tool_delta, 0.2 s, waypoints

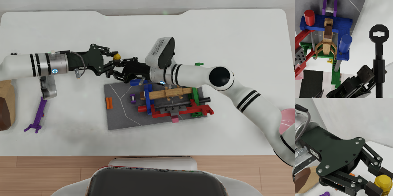R -109 675 246, -87 43 25, 41 32 85, 30. L -108 624 259, 87 43 25, -29 2 96, 20. Camera 861, -2 98 22, 100 2 0

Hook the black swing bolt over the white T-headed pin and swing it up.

R502501506500500500499 L500500500500500500480
